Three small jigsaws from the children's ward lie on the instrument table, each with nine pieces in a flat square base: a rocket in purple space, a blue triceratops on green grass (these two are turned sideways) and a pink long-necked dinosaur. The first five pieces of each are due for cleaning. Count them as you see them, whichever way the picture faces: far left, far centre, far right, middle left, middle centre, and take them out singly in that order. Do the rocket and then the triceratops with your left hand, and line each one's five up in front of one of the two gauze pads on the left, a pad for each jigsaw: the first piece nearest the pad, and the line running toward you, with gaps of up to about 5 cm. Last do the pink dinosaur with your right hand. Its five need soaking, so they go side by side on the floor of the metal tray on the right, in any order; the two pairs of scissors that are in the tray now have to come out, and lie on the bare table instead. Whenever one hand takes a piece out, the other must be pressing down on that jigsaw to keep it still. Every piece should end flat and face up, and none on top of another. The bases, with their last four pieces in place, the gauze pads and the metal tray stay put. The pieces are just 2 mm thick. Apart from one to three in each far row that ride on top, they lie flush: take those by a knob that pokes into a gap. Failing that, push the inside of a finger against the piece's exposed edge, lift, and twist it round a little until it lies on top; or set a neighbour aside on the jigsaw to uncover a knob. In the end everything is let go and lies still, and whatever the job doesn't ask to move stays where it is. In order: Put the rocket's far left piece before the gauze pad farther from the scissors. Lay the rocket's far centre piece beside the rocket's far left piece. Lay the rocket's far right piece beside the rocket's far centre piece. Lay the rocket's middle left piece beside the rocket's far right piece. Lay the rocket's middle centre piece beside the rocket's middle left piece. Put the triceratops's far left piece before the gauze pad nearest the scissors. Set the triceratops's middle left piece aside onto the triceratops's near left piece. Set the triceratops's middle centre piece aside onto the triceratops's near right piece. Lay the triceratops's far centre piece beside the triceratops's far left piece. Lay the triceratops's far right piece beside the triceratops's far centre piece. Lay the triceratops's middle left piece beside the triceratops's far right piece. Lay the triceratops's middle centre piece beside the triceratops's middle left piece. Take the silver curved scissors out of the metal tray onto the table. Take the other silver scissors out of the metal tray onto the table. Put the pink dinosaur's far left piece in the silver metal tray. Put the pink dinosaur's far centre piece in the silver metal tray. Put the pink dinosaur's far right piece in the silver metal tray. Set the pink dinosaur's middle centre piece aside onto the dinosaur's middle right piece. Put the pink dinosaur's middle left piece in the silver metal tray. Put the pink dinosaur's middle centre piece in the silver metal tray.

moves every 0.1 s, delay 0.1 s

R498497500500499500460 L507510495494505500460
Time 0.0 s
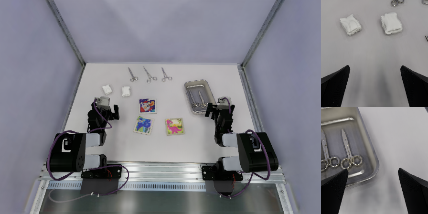C558 R581715383514524596599498486084 L428714384508523597599508490084

R497493499501498500460 L514519491487510500460
R487499494494490498460 L522525488480518502465
R477503490489483496460 L528523488477525503492
R467504489484476493460 L531512494476531505495
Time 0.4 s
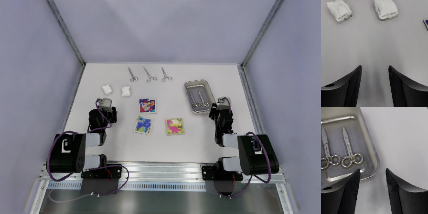C558 R580715382511526596599498489034 L431721381515536592598506482041

R461503490482471491474 L532506496475535506500
R455497494482467488500 L531503497473538510500
R452493494483465486500 L530504495471540513500
R452492495484465482500 L530504495470541518500
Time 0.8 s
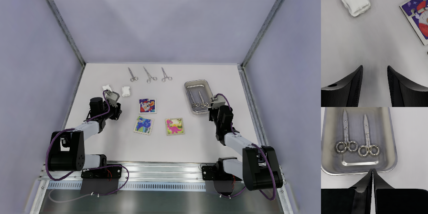C558 R568714380488541590598489518000 L439721385537559572586506450039

R453490496486465480500 L530501496471542520500
R454491497488466477500 L530498498473543523500
R455494498489467476500 L527496500475542525500
R455497499490467474500 L526497504478540527500
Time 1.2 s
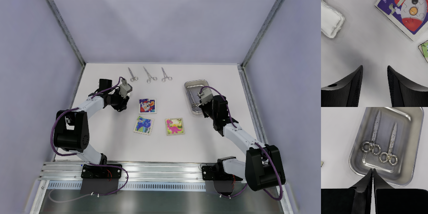C558 R556709381471552580586477546000 L448719391544578544564507423039

R455497499492467474500 L525498507481539528500
R456495502496467473500 L525502511485534526500
R456494503499468472500 L524506514489529523500
R456494504502469471500 L522511513492522517500
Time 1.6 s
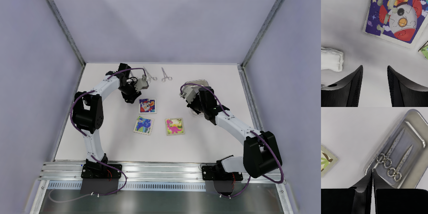C558 R541708382461566565559464572000 L461719400535592519531508405039

R455493506505469471500 L521515514494516512500
R454492507509470471500 L515516509495509506500
R454491509512470472500 L510515507496504502500
R452491509515470473500 L504507501497502501500
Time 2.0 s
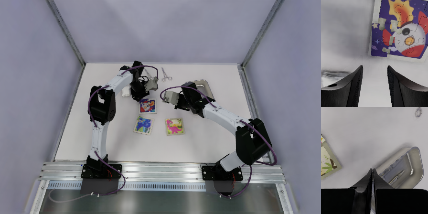C558 R525707383460574555523450584000 L468726405527596510516506401039

R450490510517470474500 L503499500
R448490510521470476500 L502494500
R446490510523470478500 L501493501
R444492510525470480500 L500494500
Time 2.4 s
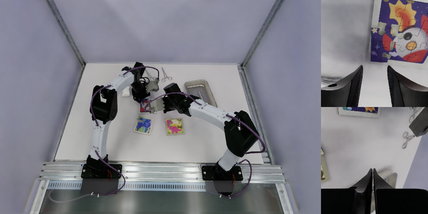C558 R507708384460576552479438575000 L469728406526596508515505401039

R440490512527469483500 L501495499
R440494512528470487500 L500499498
R440498509527471489500 L500501496
R450510506521476492500 L500501498
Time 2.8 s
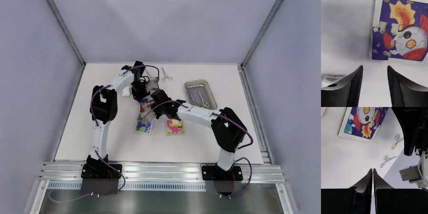C558 R494711384457573553450432554000 L469726406526596508515505401039

R459522502515480492500
R474531499508487493500
R485538496502492493500
R494535495499496494500
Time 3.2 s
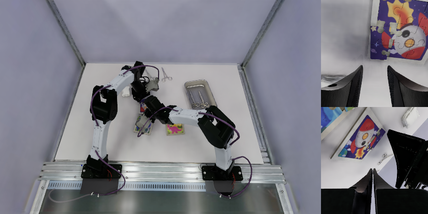C558 R484720384454572552435432536000 L469726405525596507514504401039

R499531494497499495500
R500519496498499497500
R499510497
R498504498
